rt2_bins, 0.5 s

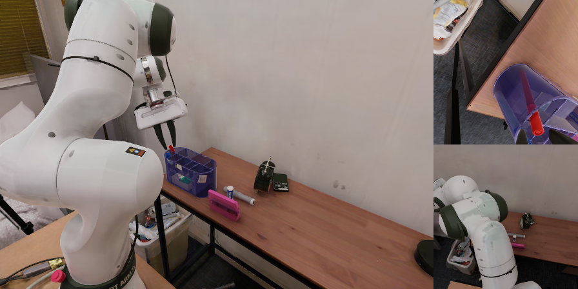R 446 307 133, -22 -53 -82, 54 -76 35, 30. Camera -136 -374 616, 69 54 -48, 62 -79 0

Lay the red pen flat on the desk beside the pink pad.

0 127 127 123 128 128 128 168
